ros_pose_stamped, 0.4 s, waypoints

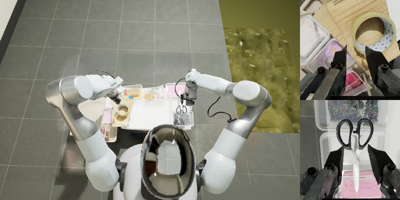R 445 -206 153, -17 0 -99, -1 100 0, 33. L 428 278 192, 0 0 -100, -64 -77 0, 26. Camera 43 46 1288, 35 0 -94, 3 -100 1
right_pose: {position: {x: 0.4449, y: -0.2060, z: 0.1534}, orientation: {x: 0.004, y: -0.996, z: 0.001, w: 0.084}}
right_gripper: {position: 0.0328}
left_pose: {position: {x: 0.4275, y: 0.2778, z: 0.1917}, orientation: {x: -0.941, y: 0.339, z: 0.001, w: 0.001}}
left_gripper: {position: 0.0257}

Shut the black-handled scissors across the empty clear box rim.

finished: true
